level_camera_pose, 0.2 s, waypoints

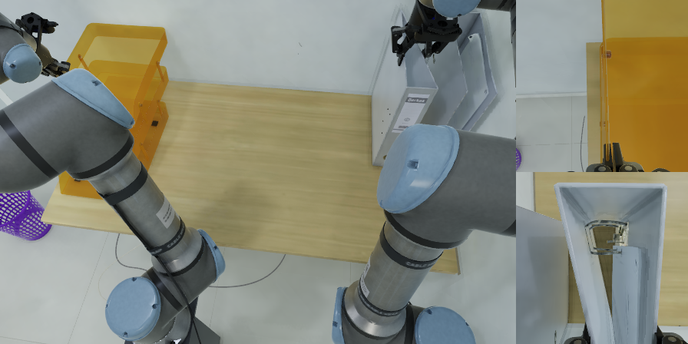R 350 657 697, 0 100 0, -100 0 8, 47. L -608 758 785, 6 94 34, 99 0 -16, 4. Camera 979, -4 86 51, 100 5 0
R587664424500600500400500508047 L348690446506594534599500484004

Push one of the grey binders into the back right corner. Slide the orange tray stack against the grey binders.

R587665424499600500400499508087 L352689443505594533599500484000
